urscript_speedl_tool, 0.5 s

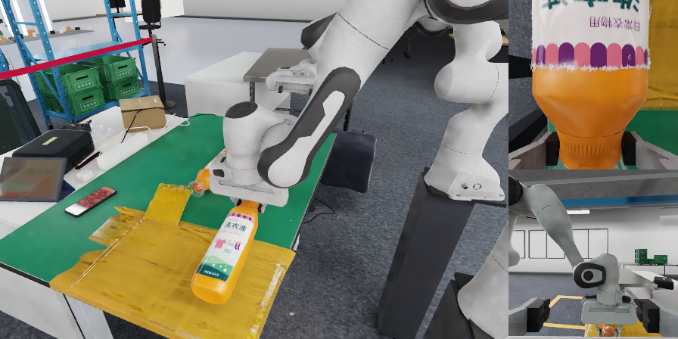R 119 261 882, -30 0 -95, -95 1 30, 78. L -11 501 658, 5 99 14, -95 0 32, 49. Camera 639, 0 51 86, 100 0 0

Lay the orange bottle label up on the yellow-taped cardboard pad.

speedl(in_tool([0.001, 0.000, 0.001, 0.00, 0.00, 0.00]), a=5) # right
rq_move(0) # right
speedl(in_tool([0.016, 0.005, 0.091, 0.01, 0.16, 0.01]), a=5) # left
rq_move(226) # left
